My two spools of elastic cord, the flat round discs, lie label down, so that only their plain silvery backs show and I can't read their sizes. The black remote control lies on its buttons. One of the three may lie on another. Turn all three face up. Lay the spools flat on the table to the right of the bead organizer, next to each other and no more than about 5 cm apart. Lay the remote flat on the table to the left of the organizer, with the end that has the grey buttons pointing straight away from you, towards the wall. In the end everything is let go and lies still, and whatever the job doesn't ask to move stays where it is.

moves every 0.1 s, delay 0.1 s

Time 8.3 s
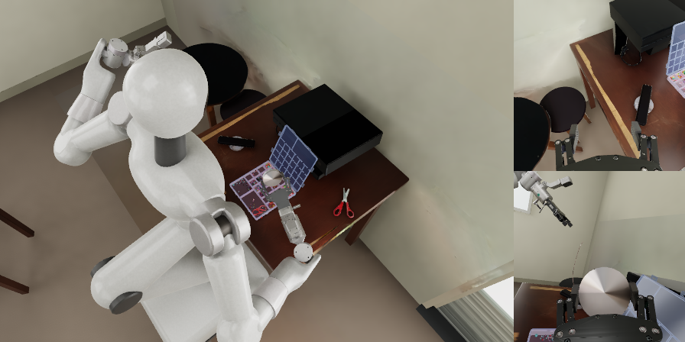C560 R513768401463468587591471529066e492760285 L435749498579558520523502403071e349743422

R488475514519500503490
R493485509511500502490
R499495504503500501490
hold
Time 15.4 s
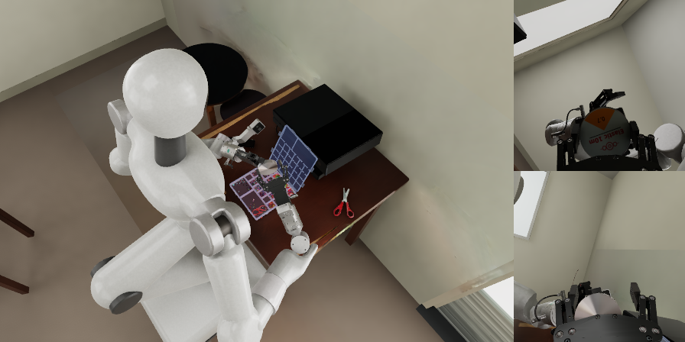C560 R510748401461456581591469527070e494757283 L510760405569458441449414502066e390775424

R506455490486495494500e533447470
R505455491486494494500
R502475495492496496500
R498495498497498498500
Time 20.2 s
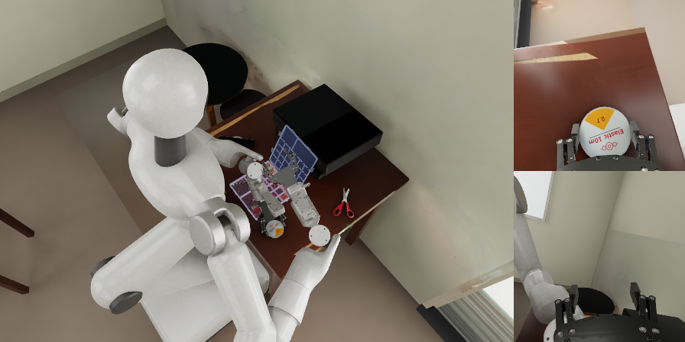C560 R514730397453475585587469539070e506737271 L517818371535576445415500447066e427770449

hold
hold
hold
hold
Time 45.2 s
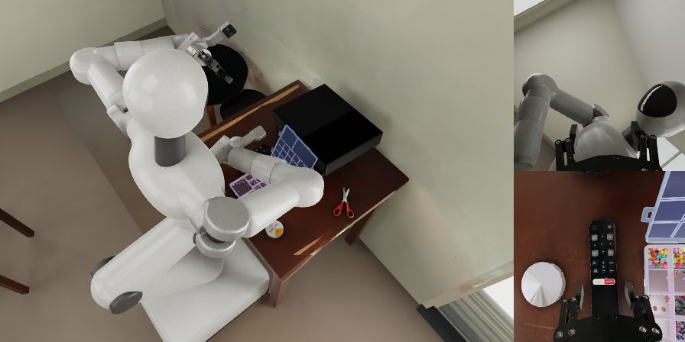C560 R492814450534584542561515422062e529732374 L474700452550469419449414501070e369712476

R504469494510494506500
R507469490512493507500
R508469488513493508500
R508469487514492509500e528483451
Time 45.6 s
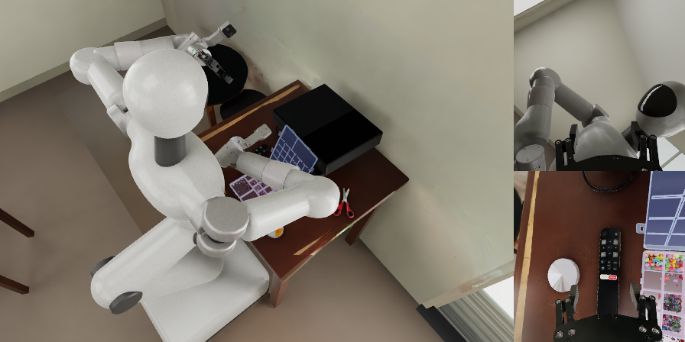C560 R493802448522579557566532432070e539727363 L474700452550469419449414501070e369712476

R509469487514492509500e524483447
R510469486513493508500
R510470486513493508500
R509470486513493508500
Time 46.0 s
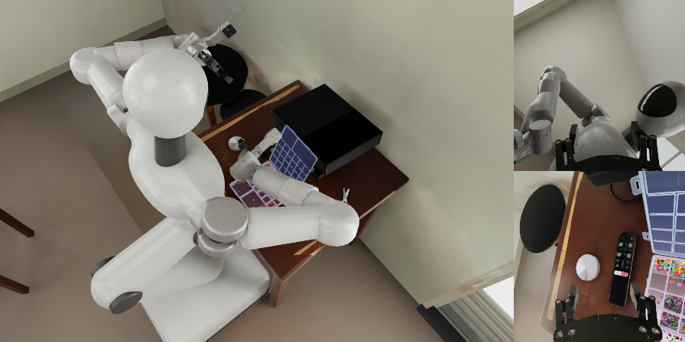C560 R494788444503567574568553450070e548721342 L474700452550469419449414501070e369712476

R510470486513493508500
R508483491507497504500
R508497496
hold
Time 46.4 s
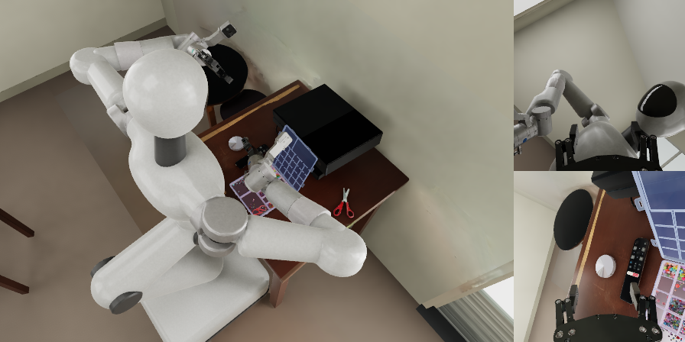C560 R497779440492556582566565462070e549718325 L474700452550469419449414501070e369712476

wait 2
R497497502501499501500e500501499
R490492507504496502500e499506500
R481485515508493503500e498513501
R474479520512491505500e496521503
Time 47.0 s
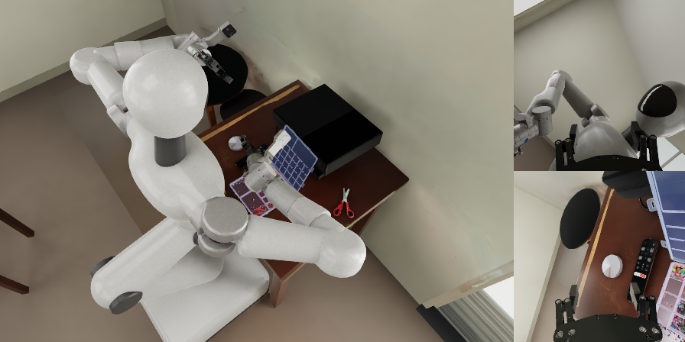C560 R494776442487552584567568469070e549720325 L474700452550469419449414501070e369712476

R467472523515489507500e493527504
R464467523516488508500e491532503
R463461521518487509500e487537503
R467458517520487510500e483541500
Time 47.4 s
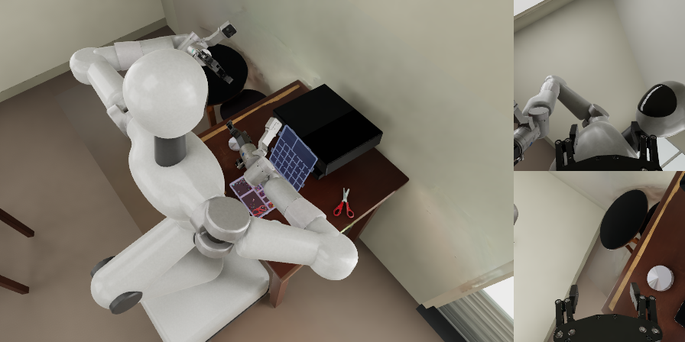C560 R480762452468529590563577498070e546730326 L474700452550469419449414501070e369712476

R474458512521488510500e478544497
R483461506520489510500e473546494
R493466501518491511500e468546491
R504475496516493511500e463544488
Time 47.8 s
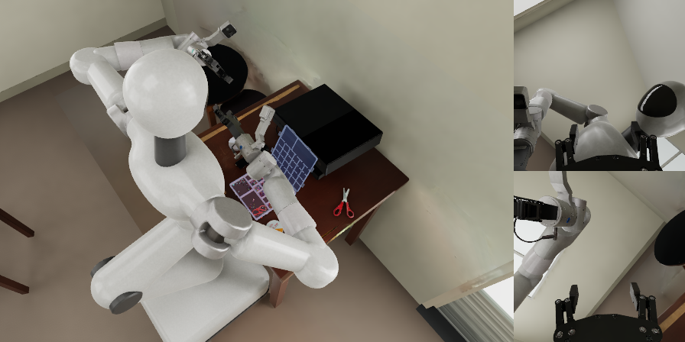C560 R470743455449496586551579534070e537747325 L474700452550469419449414501070e369712476

R513486491514495511500e458542485
R522498487511498511500e454538482
R527510482508499511500e451533480
R531521478505500512500e450528479
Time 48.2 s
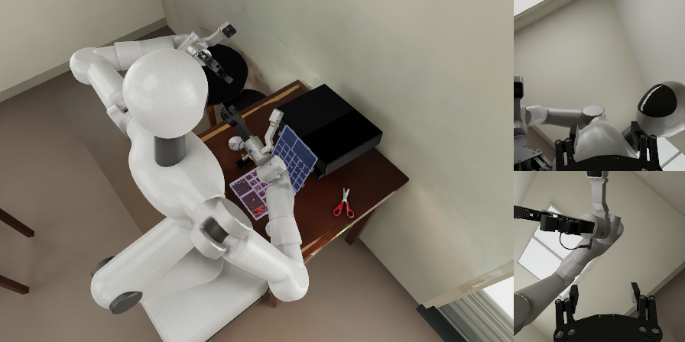C560 R476736450444471578537575555070e521763319 L474700452550469419449414501070e369712476

R532530474502501512500e449522478
R530536470499502512500e449517477
R528540467497503513500e451511477
R524541465496503513500e455506479
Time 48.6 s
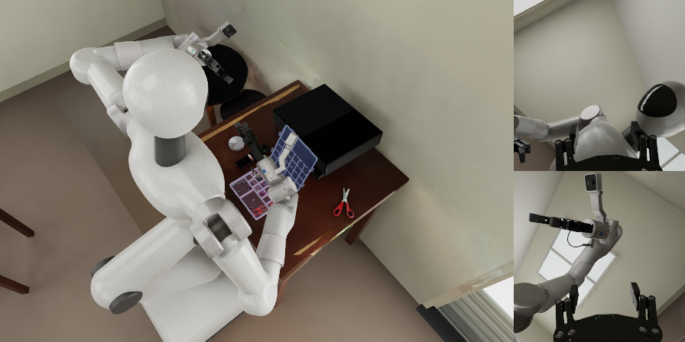C560 R488747439449460577526577558070e501771310 L474700452550469419449414501070e369712476

R520540465495502512500e460503481
R516535467495502511500e465500484
R512529472496503510500e471499487
R508521479497502507500e479498490
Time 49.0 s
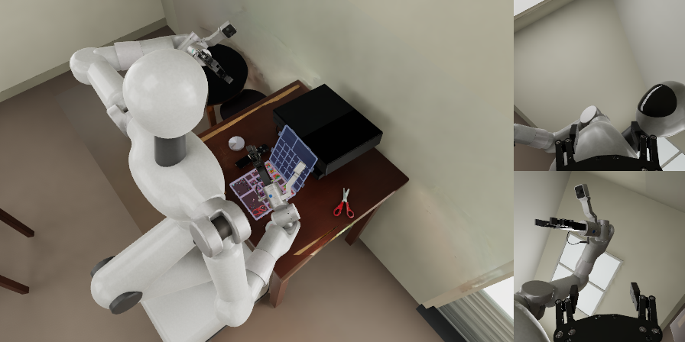C560 R496761425457457580515584553070e487772303 L474700452550469419449414501070e369712476

R504513487497501504500e487498494
R502506495e494499497
R500502499
hold
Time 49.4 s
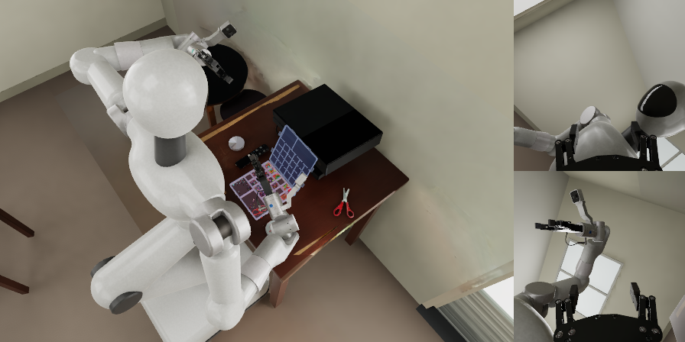C560 R497766420461458582512586550070e482772301 L474700452550469419449414501070e369713476

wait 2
L501502500501500500500e501503500
L502508499503500500500e501504500
L503515499505499500500e501505500
L505521500508497500500e501506500
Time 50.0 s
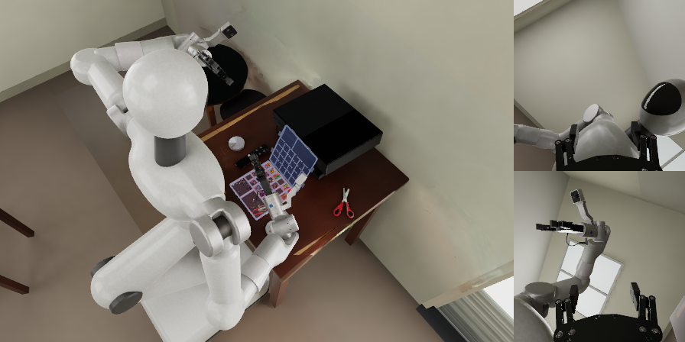C560 R497766420461458582512586550070e482772301 L475703451551473418449414497070e369714477

L506529501510497500500e501508499
L507535501512497499500e502510500
L508540502514496499500e502512499
L508545503516496499500e502512499
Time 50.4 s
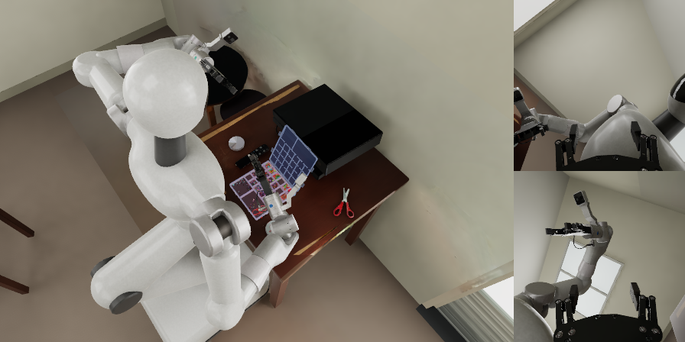C560 R497766420461458582512586550070e482772301 L477716451554486417449416480070e370717476

L507549504518497499500e502513498
L506552506519497499500e502514498
L506554508519497499500e502515497
L505556510520498499500e503516497
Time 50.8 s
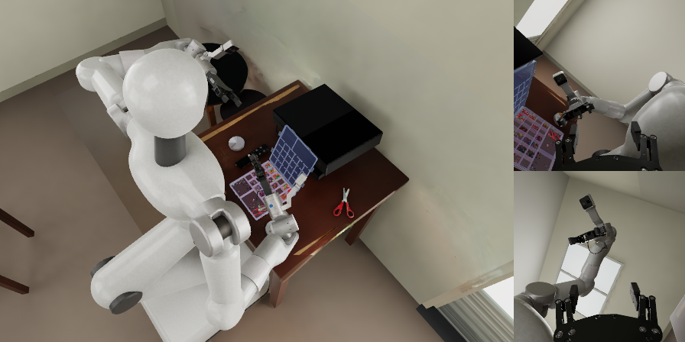C560 R497766420461458582512586550070e482772301 L480741454558513420449428452070e371723476

L503557511521499498500e503516497
L502558512521500498500e503516496
L500557513521501499500e503516496
L499555514521501499500e503516495
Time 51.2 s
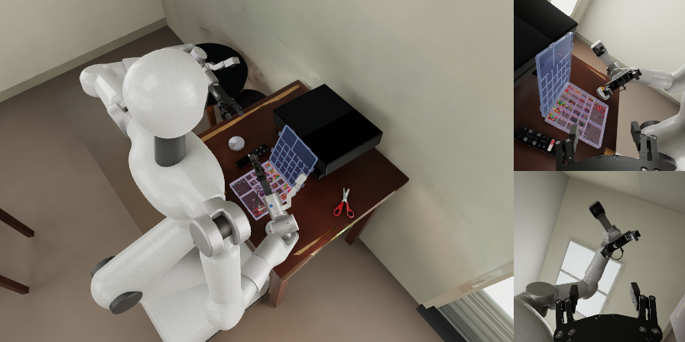C560 R497766420461458582512586550070e482772301 L481762458559534427448447433070e371728474

L497552514520502499500e502516494
L496549514519504499500e503515495
L495547515519504499500e503515495
L495544513517504500500e503514494
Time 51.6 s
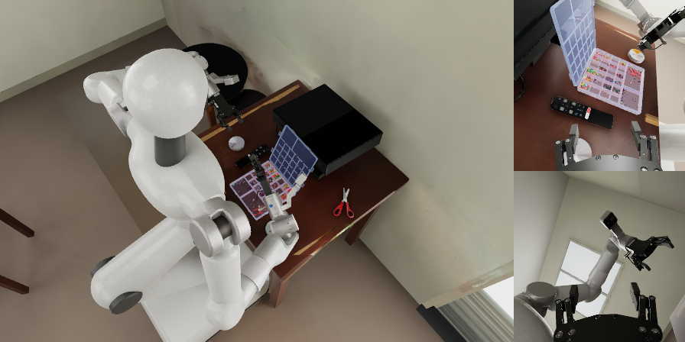C560 R497766420461458582512586550070e482772301 L479785465556555438444471423070e372734472

L494539512516505500500e503513494
L493535511515506500500e503512495
L493532510513505500500e502511495
L494527509511504500500e502509495
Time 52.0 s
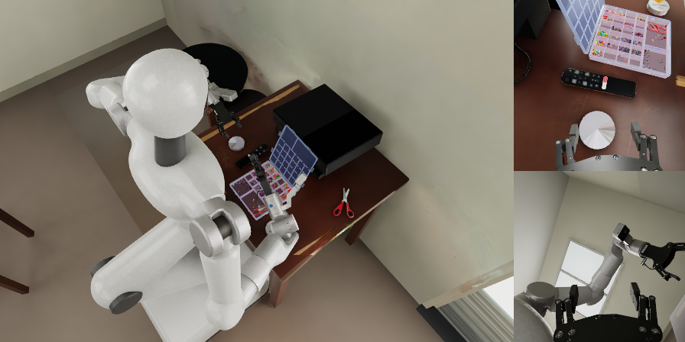C560 R497766420461458582512586550070e482772301 L476801471551569449437490423070e373739470

L495522507509504501500e502508496
L496517505507504501500e502507497
L498512503504503500500e502505498
L499508501502501500500e501503498
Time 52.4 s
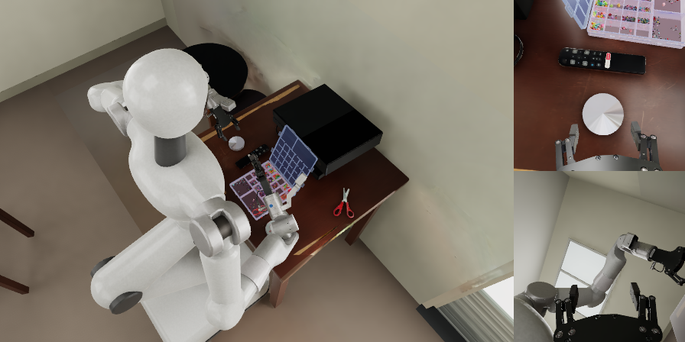C560 R497766420461458582512586550070e482772301 L473810474548576456433499426070e373742469

L500503500e500502499
hold
hold
hold
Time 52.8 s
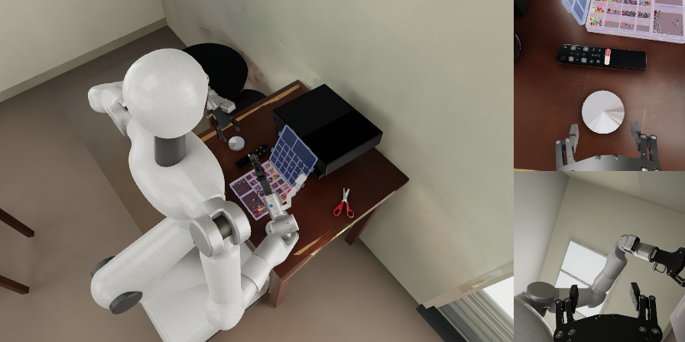C560 R497766420461458582512586550070e482772301 L473811474547577457433500426070e374742468

hold
L501505499
L502510499
L502512498
L502509498e503496505
L503508498e503494506
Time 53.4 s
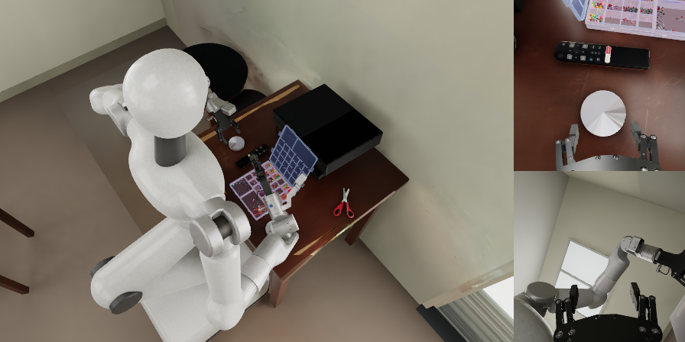C560 R497766420461458582512586550070e482772301 L474814473548576456433500426070e375744468

L501507500
L502506499
L502506498
L502505498
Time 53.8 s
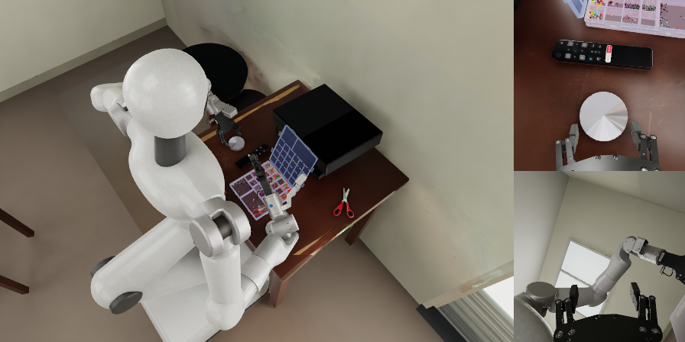C560 R497766420461458582512586550070e482772301 L475817473547577457433500426070e376743469

L503503498
L504501497e502495505
L504501497e502494506
L501501499
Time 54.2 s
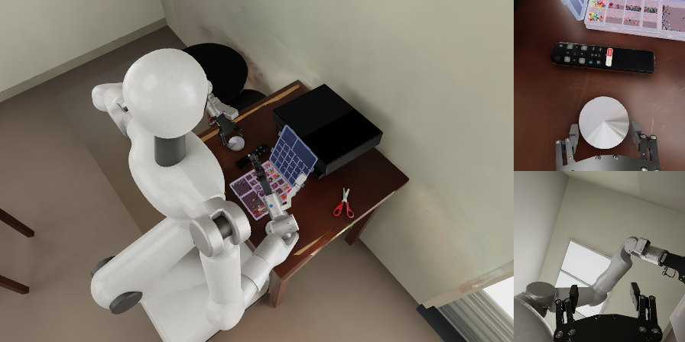C560 R497766420461458582512586550070e482772301 L476818471548576456433500426070e376743469

L502500498
L503500498
L503500498
L502501498
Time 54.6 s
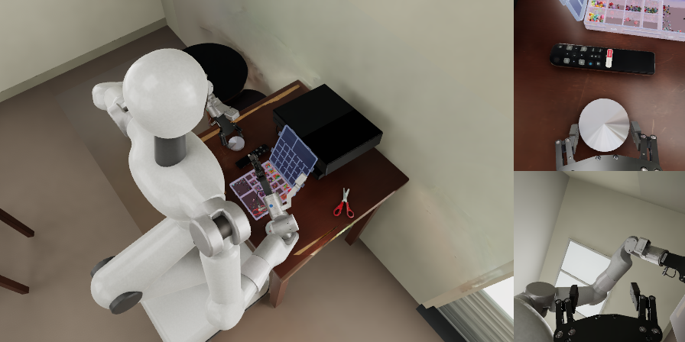C560 R497766420461458582512586550070e482772301 L477818471547577457433500426070e377743470

L502501498
L503500498
L503500498
L503500497e502496504
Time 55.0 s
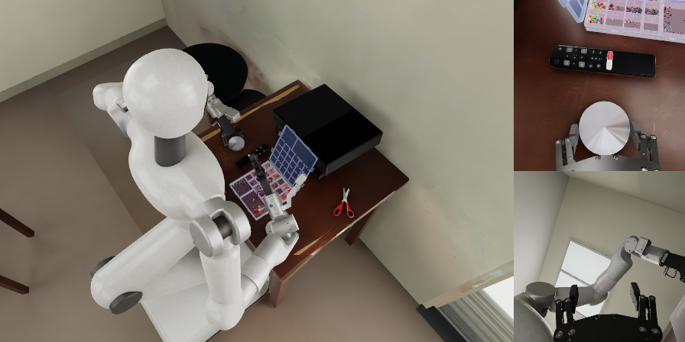C560 R497766420461458582512586550070e482772301 L478818470547577457433500426070e377743470

L503501497e502496504
L501500499
L502500499
hold
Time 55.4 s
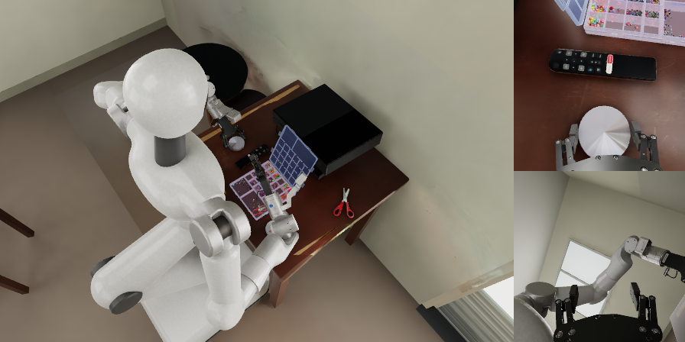C560 R497766420461458582512586550070e482772301 L479819469547577456433500426070e378743471

hold
hold
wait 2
L500500500500500500481
L500500500500500500481
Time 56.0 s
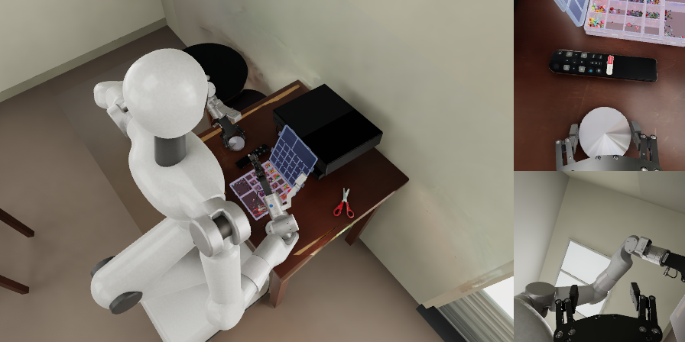C560 R497766420461458582512586550070e482772301 L479819469547577457433500426068e378743471

L500500500500500500486
L500500500500500500487
L500500500500500500487
L501488498500500498490
L501477496499500497490
L502473493497501492490
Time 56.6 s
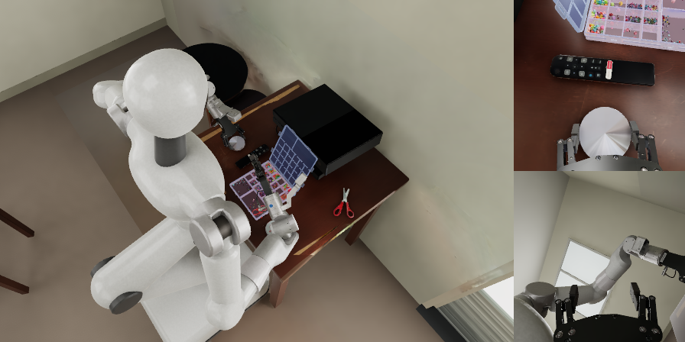C560 R497766420461458582512586550070e482772301 L479815468549575456433500426066e377742471

L503474489494501488490
L503477484493500486490
L504477482493500484490
L503478481492501484490
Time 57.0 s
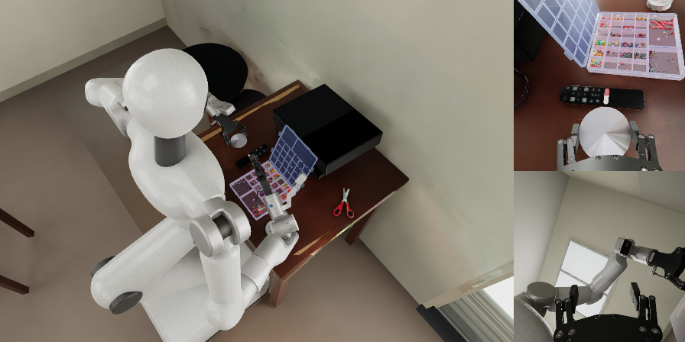C560 R497766420461458582512586550070e482772301 L482804462562560450433507426066e372738470

L503478482491500484490
L505477482491500483490
L505478481492500483490
L505478481492500484490
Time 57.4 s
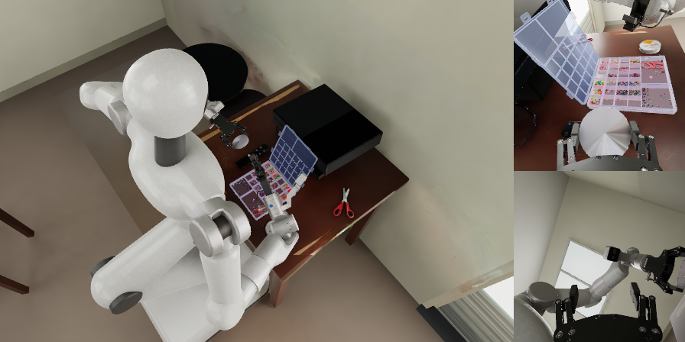C560 R497766420461458582512586550070e482772301 L484794454574536443435515426066e368739466

L505477481491500484490
L505476482491500483490
L505477482492500483490
L506477481492500483490
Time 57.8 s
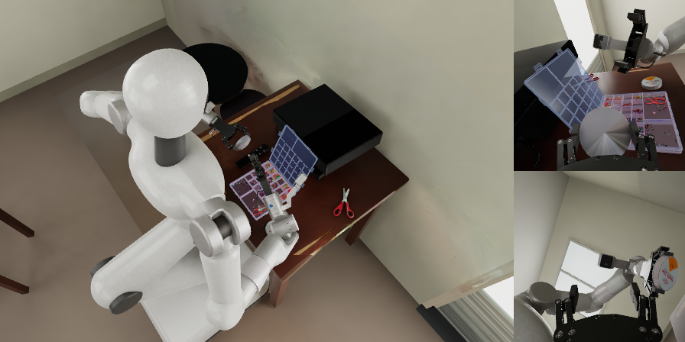C560 R497766420461458582512586550070e482772301 L487783446579510440439522424066e368745461

L505477481491500483490
L505477481491500483490
L505477481491500483490
L506476481491501482490
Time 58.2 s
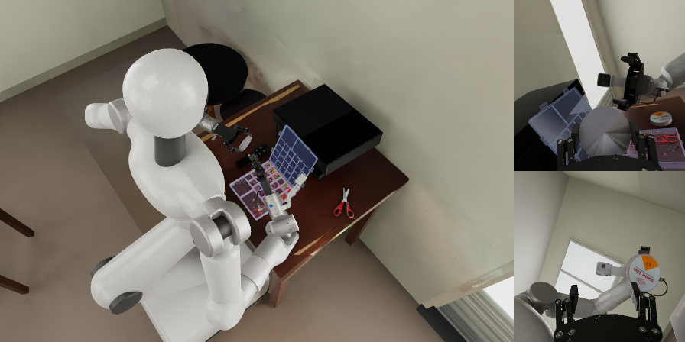C560 R497766420461458582512586550070e482772301 L489773438578482440445527421066e371754454

L506476481492501483490
L507476482492500483490
L506476482491500483490
L504486489495500490490
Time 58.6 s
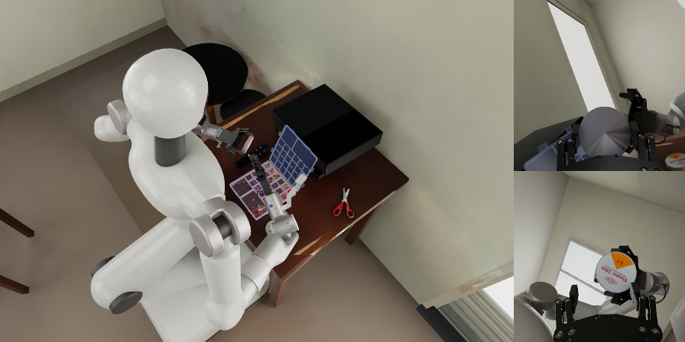C560 R497766420461458582512586550070e482772301 L491763430569456443452530418066e377762448

L501496497499500497490
hold
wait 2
R496499503
R493498507
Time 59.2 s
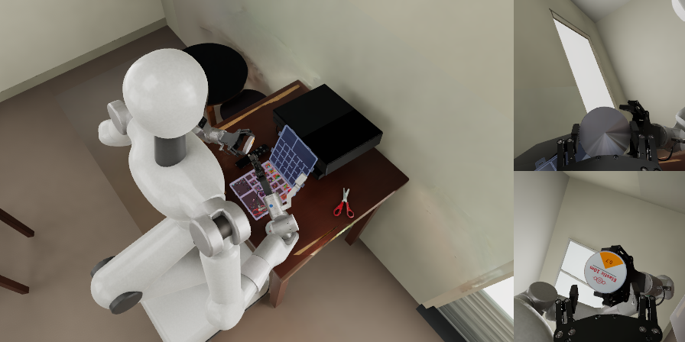C560 R497766420461458582512586550070e482772301 L492761428566450444453531417066e379765445

R492497508
R493497507
R494497507
R495497507
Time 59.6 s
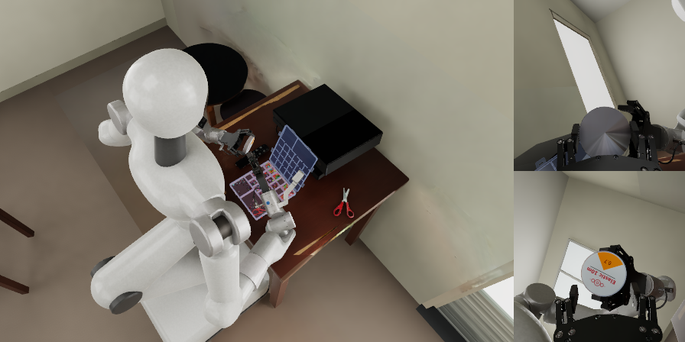C560 R494766423461458582511586550070e480773303 L492761428566450444454531417066e379765445

R496497507
R496497506
R497497505
R500495507
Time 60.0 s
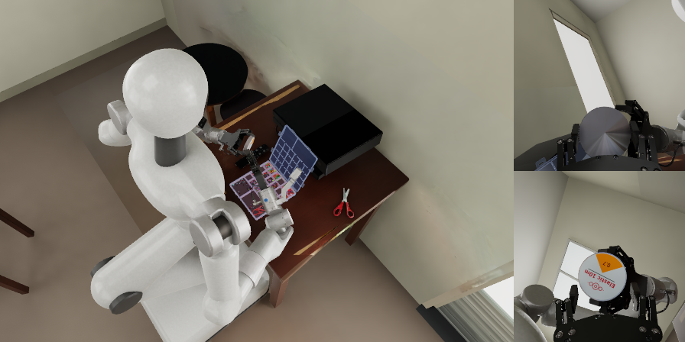C560 R493765426461458582511586550070e479773305 L492761428566450444454531417066e379765446

R502492510
R504491511
R504491511
R503494507501500500481
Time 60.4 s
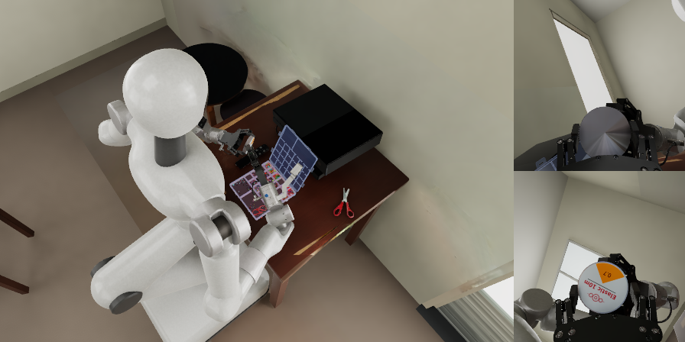C560 R494763429461458582512586550070e480774307 L492761428566450444454531417066e379765446

R501497502501500500481
R500499500500500500486
R500499500500500500486
R500499500500500500486
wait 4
L500501500500500500514
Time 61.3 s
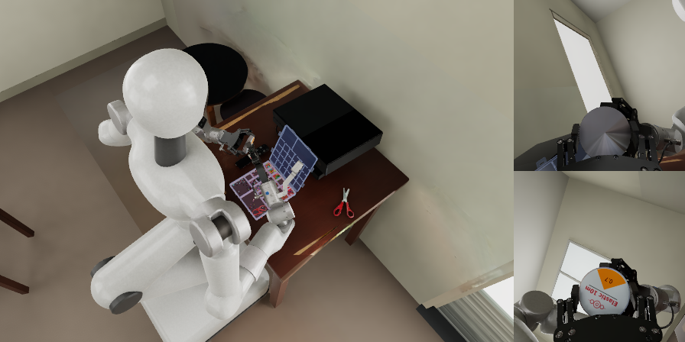C560 R494762430461458582512586550066e480775308 L492760428567450445454531417066e379765446

L500501500500500500506
hold
hold
hold
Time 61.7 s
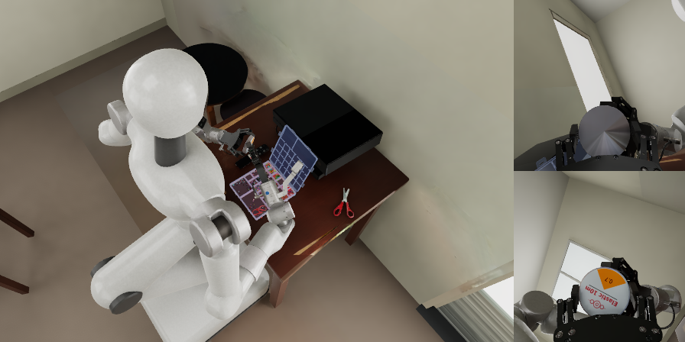C560 R494762430461458582512586550066e480775308 L492761428567450444454531417070e379764446

hold
L494490500
L488480500
L486470502
L488464503
L490456503499500499500e482487500
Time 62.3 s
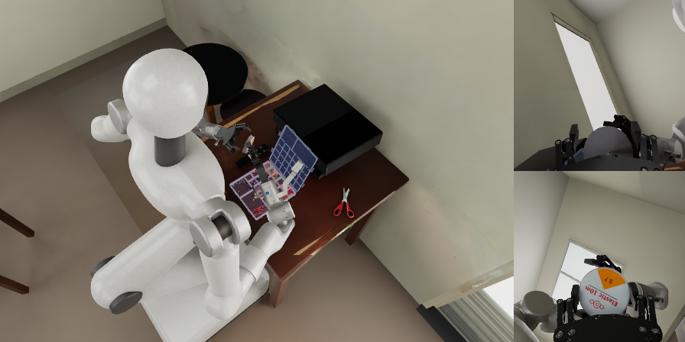C560 R494762430461458582512586550066e480775308 L488751429567450445454530417070e373760447

L491452503e483487499
L494470502
L497492500
hold
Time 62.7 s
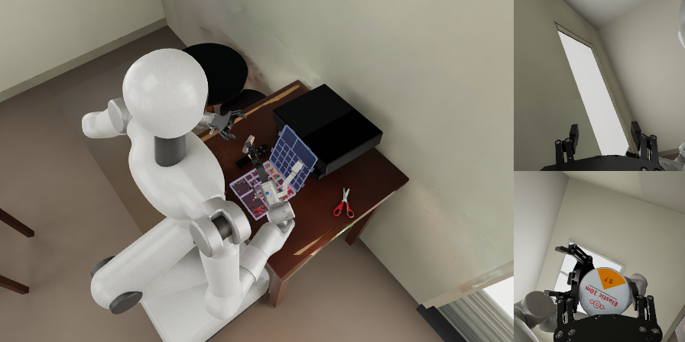C560 R494762430461458582512586550066e480775308 L485737429566449445454530416070e368756448

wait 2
R500504500499500498490e501500499
R500513497496500492490e506498494
R501525493493500485490e512495487
R503535488490500478490e518492481
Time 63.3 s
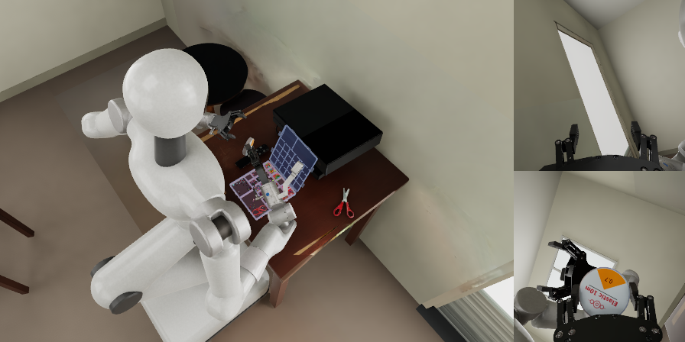C560 R494766430458465583519587546066e482774306 L485737430566449445454530416070e368756448

R507544483488500471490e523488477
R514551476486499466490e527484474
R521555469485497463490e529480472
R530553463485495461490e531476473
